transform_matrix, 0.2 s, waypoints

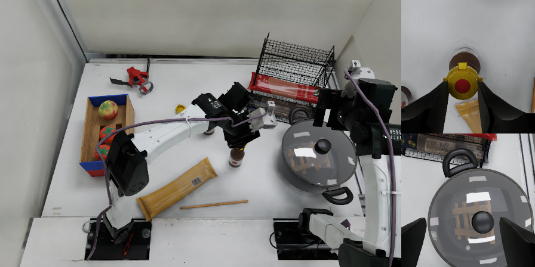R 268 -327 309, 78 -10 -61, -10 -99 2, 79. L 259 -91 168, 6 -59 -80, -99 -11 0, 32. Camera -155 46 951, 49 -1 -87, 0 -100 1
right matrix: 0.611 -0.105 0.785 0.268 -0.048 -0.994 -0.095 -0.327 0.790 0.021 -0.613 0.309; gripper: 0.079
left matrix: 0.087 -0.994 0.060 0.259 -0.797 -0.105 -0.595 -0.091 0.598 0.004 -0.802 0.168; gripper: 0.032

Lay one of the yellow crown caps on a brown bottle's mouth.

right matrix: 0.611 -0.105 0.785 0.268 -0.048 -0.994 -0.095 -0.327 0.791 0.020 -0.612 0.309; gripper: 0.080
left matrix: 0.092 -0.994 0.064 0.259 -0.795 -0.112 -0.596 -0.091 0.599 0.004 -0.801 0.162; gripper: 0.027
